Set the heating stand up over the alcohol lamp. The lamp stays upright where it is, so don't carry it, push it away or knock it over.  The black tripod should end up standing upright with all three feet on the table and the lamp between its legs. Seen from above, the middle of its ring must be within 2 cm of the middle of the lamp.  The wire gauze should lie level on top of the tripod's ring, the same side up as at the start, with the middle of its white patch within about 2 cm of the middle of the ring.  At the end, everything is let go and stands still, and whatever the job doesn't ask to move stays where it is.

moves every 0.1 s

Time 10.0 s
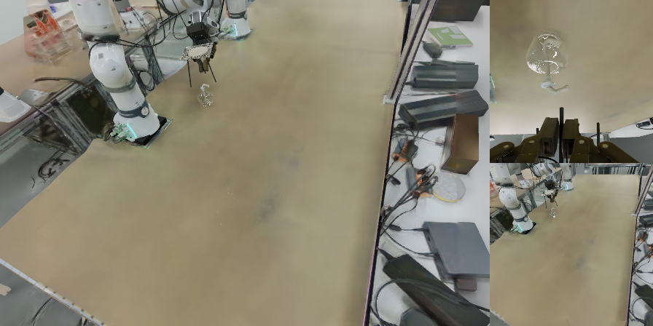C549 R435644518503561421600492497005e388524495

R485508527501506504496
R491507520501505505496
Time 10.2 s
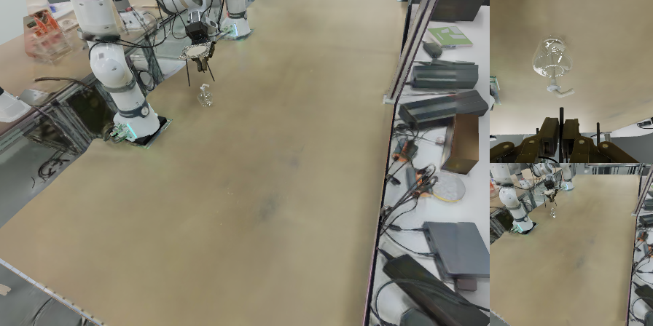C549 R434645521502560420600492497005e390525496

R493506516502505505496
R494505514502505504496
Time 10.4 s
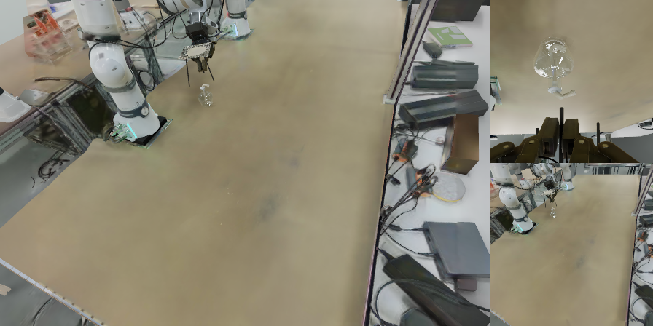C549 R434645521502560420600492496005e390525496

R494504514502505504496
R494504514502504504496
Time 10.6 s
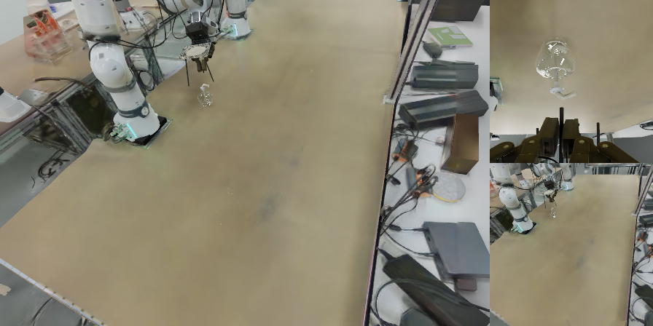C549 R433645522500561421600493495005e391525497

R496504512502504504496
R498503509501502503496
